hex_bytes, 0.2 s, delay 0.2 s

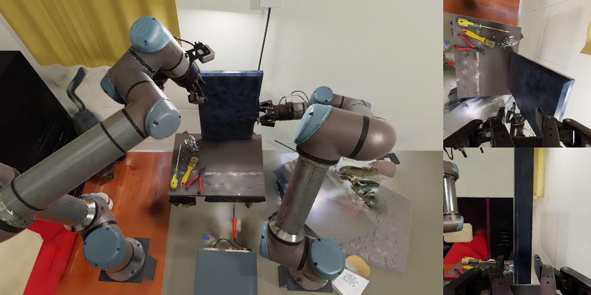R 143 845 737, -99 13 1, 1 0 100, 50. L -60 571 597, 32 88 36, -11 -34 93, 50. Camera 1044, 0 83 55, 100 0 0

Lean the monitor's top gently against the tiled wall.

8098117FD80280781CFEE8008008008008008006F1
